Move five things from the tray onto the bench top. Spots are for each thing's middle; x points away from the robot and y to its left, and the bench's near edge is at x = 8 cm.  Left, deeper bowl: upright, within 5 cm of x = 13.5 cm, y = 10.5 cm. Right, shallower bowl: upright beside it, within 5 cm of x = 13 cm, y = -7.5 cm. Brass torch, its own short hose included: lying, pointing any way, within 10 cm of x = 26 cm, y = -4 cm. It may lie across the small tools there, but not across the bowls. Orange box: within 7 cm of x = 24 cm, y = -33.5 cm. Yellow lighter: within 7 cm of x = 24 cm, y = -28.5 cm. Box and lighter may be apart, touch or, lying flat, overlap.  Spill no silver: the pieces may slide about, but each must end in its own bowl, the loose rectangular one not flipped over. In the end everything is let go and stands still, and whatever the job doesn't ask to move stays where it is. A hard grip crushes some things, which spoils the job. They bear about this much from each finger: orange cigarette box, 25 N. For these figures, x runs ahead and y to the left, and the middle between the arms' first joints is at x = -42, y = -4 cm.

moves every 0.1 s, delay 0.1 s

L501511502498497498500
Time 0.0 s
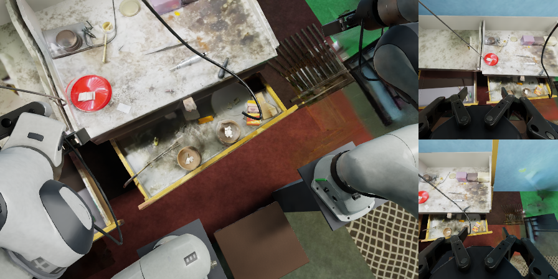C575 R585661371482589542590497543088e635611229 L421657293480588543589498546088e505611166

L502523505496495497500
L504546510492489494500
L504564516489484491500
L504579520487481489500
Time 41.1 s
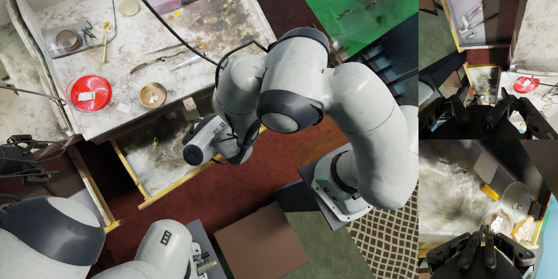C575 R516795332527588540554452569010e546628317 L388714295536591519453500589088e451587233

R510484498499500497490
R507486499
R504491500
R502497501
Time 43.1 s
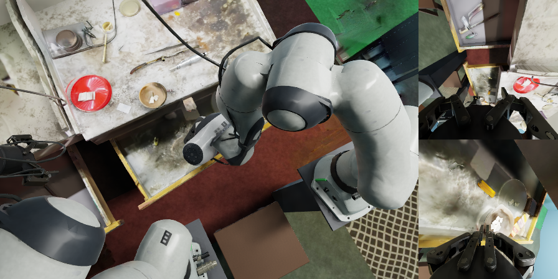C575 R518791332530587539553451569010e548625317 L388714295536591519453500589088e451587233

R498491499
R496483499
R491466498
R488450499
R485429501
R485414501
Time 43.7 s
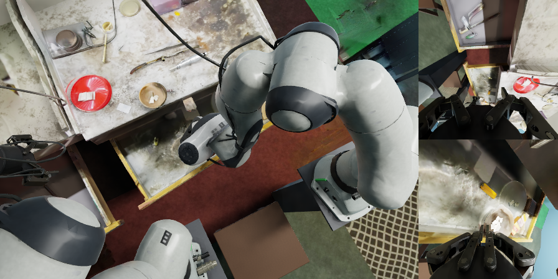C575 R514786330530588537554452569010e549621316 L388714295536591519453500589088e451587233

R488404501
R492400501
R492401507
R490405514
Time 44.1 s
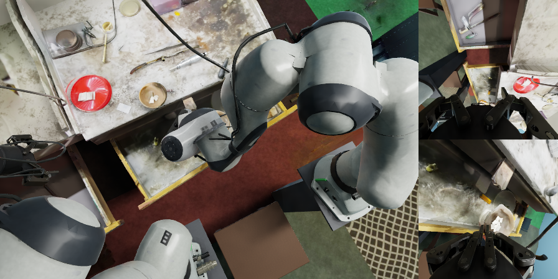C575 R505762329530588537554452569010e558608311 L388714295536591519453500589088e451587233

R485422534
R480437552
R476462570
R472482580
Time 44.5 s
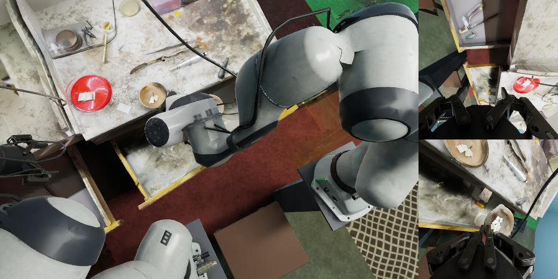C575 R498739337529587539553451570010e568599307 L388714295536591519453500589088e451587233

R472497584
R470507584
R471517574
R473523564
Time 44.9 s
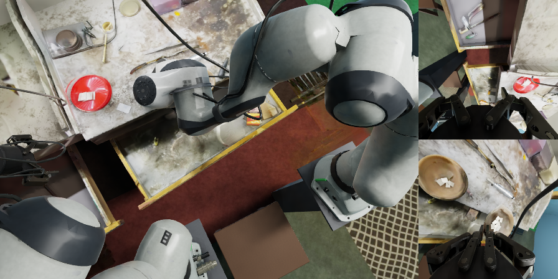C575 R491735359529588538554453570010e566603313 L388714295536591519453500589088e451587233

R481529544
R488531528502499498491
R493525518503498498491
R495517514503498499491
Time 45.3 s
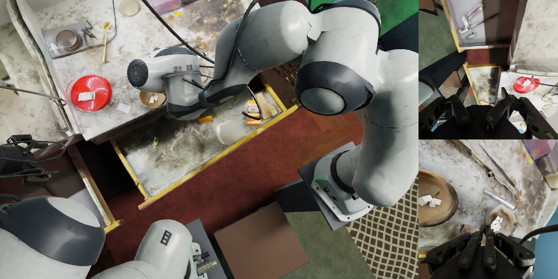C575 R486744370530589535554454570010e560612320 L388714295536591519453500589088e451587233

R495509513504498500491
R495504513504498500491
R496502514505499500491
R496503514505499500491
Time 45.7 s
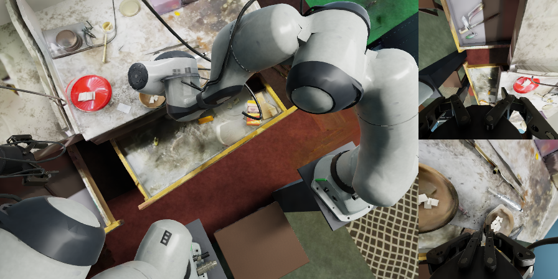C575 R486749370531589535553454571010e557615322 L388714295536591519453500589088e451587233

R496502513505499500491
R496500513505499501491
R496499513505499501491
R497498513505499501491
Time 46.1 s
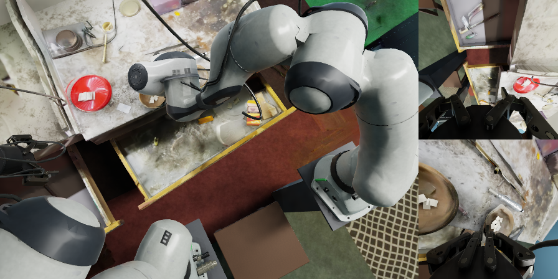C575 R486750370531588535553454571010e557616322 L388714295536591519453500589088e451587233

R497499513505499501521
R497499513505499501521
R498499510504500501521
R498500506502501500509
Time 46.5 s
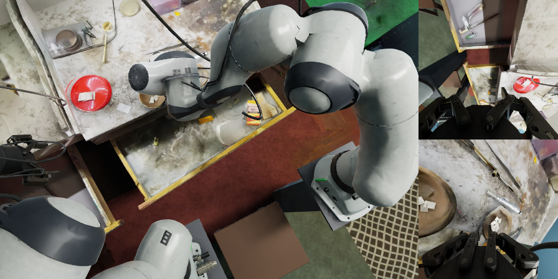C575 R485749372530588537552452570026e557616322 L388714295536591519453500589088e451587233

R499501502
hold
hold
hold
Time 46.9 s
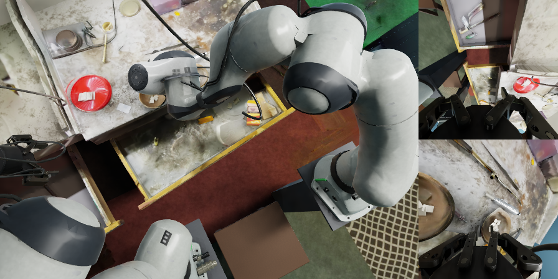C575 R485750373530587538553451570031e556616322 L388714295536591519453500589088e451587233

hold
R502498500
R502498500
R501498500
hold
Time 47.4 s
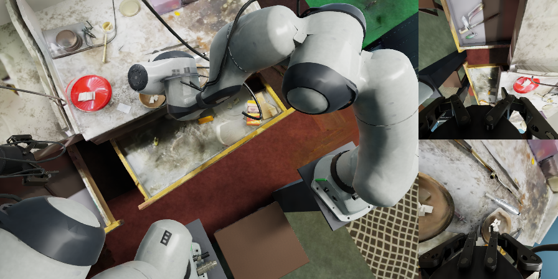C575 R485750373530587538553451569031e556616322 L388714295536591519453500589088e451587233

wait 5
R497489494
R494479490
R493466477500504502500
R494456467500509504500
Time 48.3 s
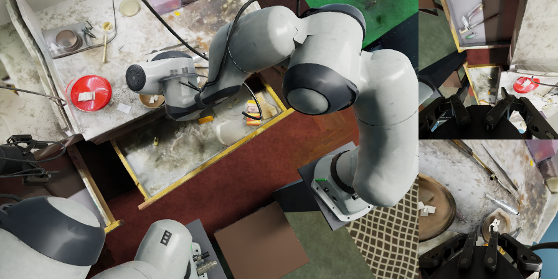C575 R484748372531587539553450569031e556616321 L388714295536591519453500589088e451587233

R505463458500519508500
R515475454500527511500
R527489453499531513500
R534498454499533513500
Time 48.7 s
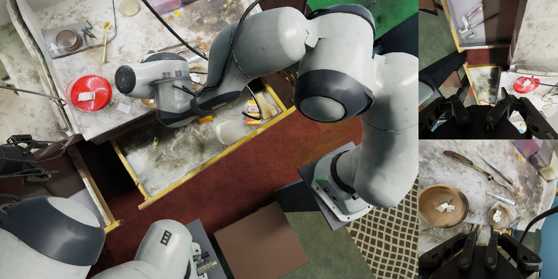C575 R481738362531589535568454557031e559611317 L388714295536591519453500589088e451587233

R535502455499534514500
R534503456499534515500
R532504458499534516500
R531505461499534516500
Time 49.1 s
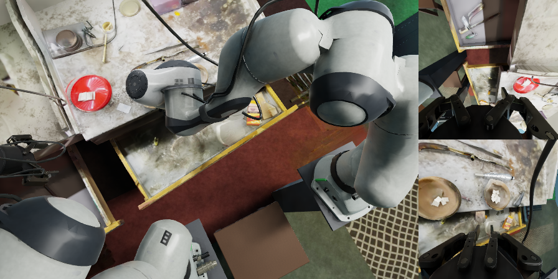C575 R487740350529592525589464530031e563605313 L388714295536591519453500589088e451587233

R530509466500535516500
R530513470500535515500
R528519476500535515500
R526524480499535515500
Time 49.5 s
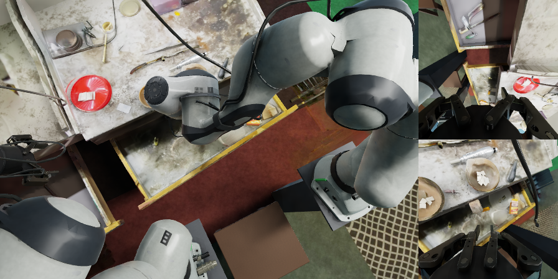C575 R493745340522596517597478497031e567601311 L388714295536591519453500589088e451587233

R524530485499535516500
R522534489500535515500
R520540493500535515509
R517546495499535515509
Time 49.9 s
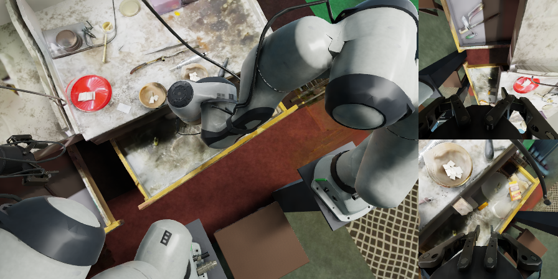C575 R498754337513599511593492463031e567601311 L388714295536591519453500589088e451587233

R514552497499535515508
R513555499500535515500
R513556502500534514500
R512556504500534514500
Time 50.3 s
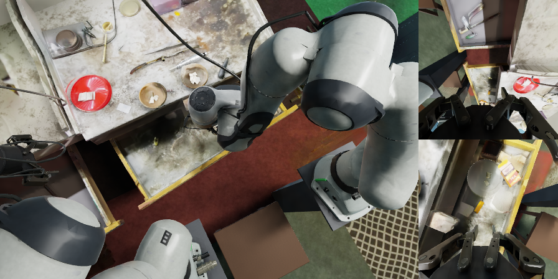C575 R501769337501600509574505432040e560607312 L388714295536591519453500589088e451587233

R509553516500533514500
R506551529500533514500
R502540542501527511500
R496531550501521509500
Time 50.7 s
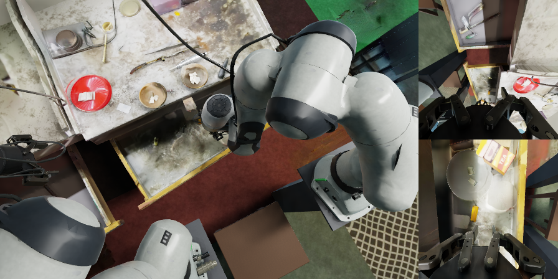C575 R504784341492599510547512413040e549619313 L388714295536591519453500589088e451587233

R493520544501515507500
R492512536500511507500
R494506521500508505500
R496502509499506504500
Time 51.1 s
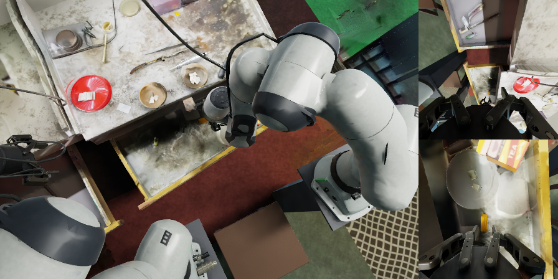C575 R503791353489599513535516408040e546628318 L388714295536591519453500589088e451587233

R497500502499504503500
R498499499499503503500
R500499500499503503500
R501499501500503503500
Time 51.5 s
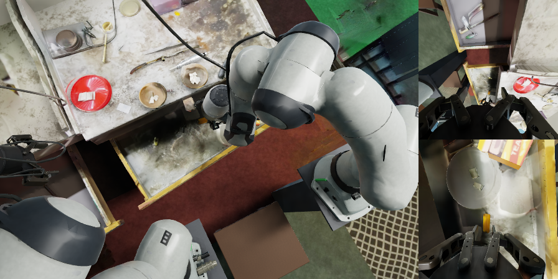C575 R502792355488598513533516407040e546629320 L388714295536591519453500589088e451587233

R502500501500503502500
R503500500
R504500499
R503499498
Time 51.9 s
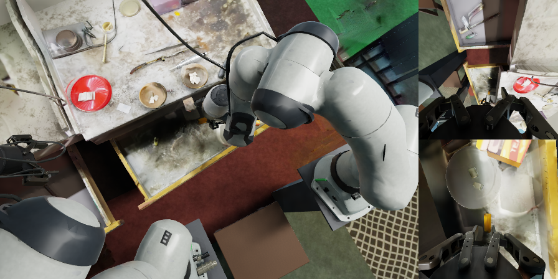C575 R502792355487598513530517406040e546630320 L388714295536591519453500589088e451587233

R503499498
R502499498
R501498499
hold
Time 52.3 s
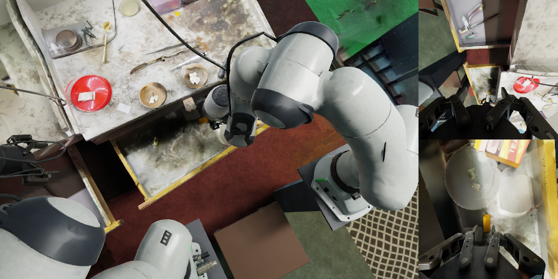C575 R502792355486598513530517406040e546630320 L388714295536591519453500589088e451587233

R500498500
R500498500
R500498500
R500498500
R500498500
R500498500
R500498500
R500498500
R500498500
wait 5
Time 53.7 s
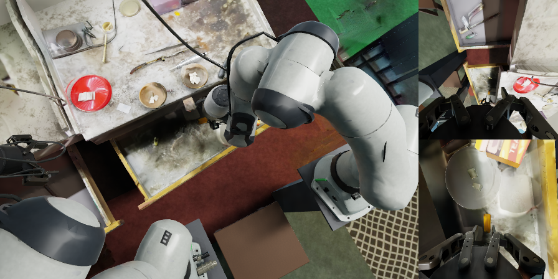C575 R502792355486598513530517406040e546629320 L388714295536591519453500589088e451587233

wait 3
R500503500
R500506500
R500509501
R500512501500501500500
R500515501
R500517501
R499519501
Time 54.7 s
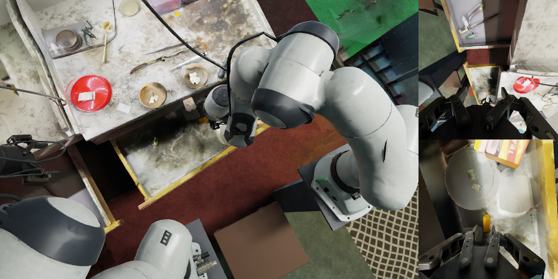C575 R503792355487598513529516406040e546629320 L388714295536591519453500589088e451587233

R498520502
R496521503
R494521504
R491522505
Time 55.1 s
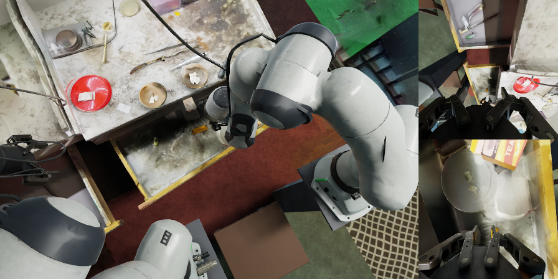C575 R505794354488599512529515406040e546631320 L388714295536591519453500589088e451587233

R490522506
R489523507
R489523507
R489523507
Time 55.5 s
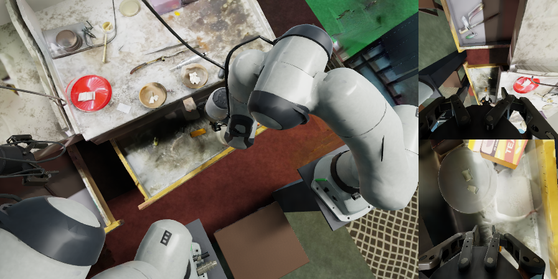C575 R505797354488599512529515406040e545633320 L388714295536591519453500589088e451587233

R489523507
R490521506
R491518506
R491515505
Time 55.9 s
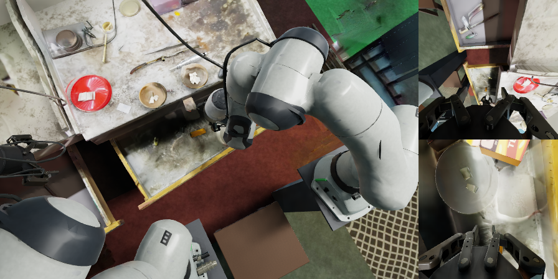C575 R504799355488599512529515406040e544635321 L388714295536591519453500589088e451587233

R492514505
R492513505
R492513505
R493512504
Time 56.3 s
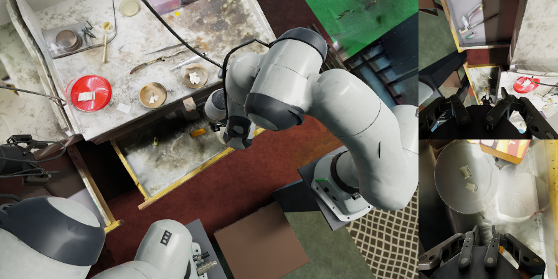C575 R503800355488598513529516406040e543637321 L388714295536591519453500589088e451587233

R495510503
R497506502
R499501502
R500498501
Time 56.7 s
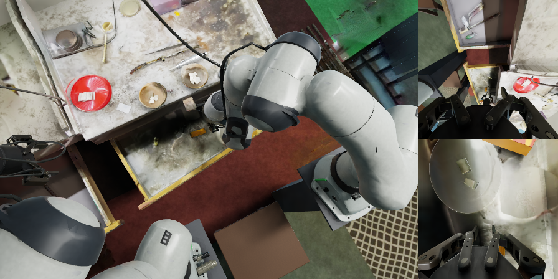C575 R502803356486598513529517406040e542640322 L388714295536591519453500588088e451587233

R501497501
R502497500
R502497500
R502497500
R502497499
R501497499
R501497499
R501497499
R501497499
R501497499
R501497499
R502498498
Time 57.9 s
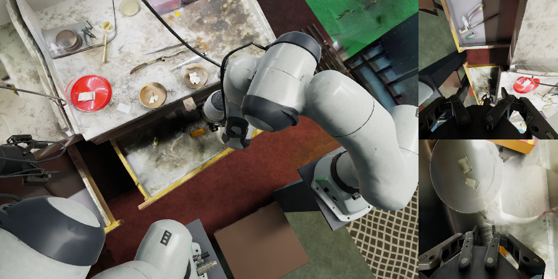C575 R501803356486598513529517406040e542640322 L388714295536591519453500588088e451587233

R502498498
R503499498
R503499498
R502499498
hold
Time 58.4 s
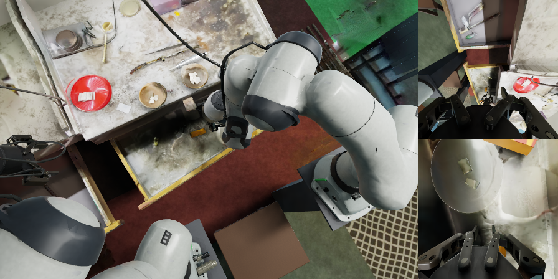C575 R502803356486598513529517406040e542640322 L388714295536591519453500588088e451587233

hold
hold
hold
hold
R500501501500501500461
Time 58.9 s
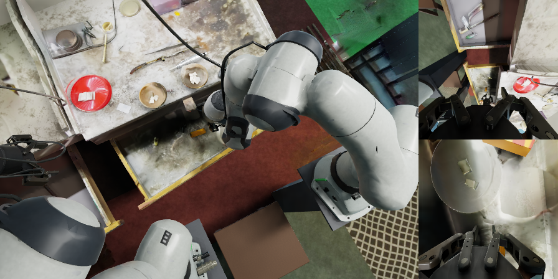C575 R502802356487598513529517406040e543639322 L388714295536591519453500588088e451587233

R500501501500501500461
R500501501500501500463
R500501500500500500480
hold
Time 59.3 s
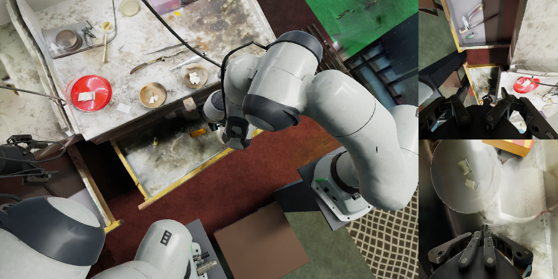C575 R502803356487598513529517406002e543639322 L388714295536591519453500588088e451587233

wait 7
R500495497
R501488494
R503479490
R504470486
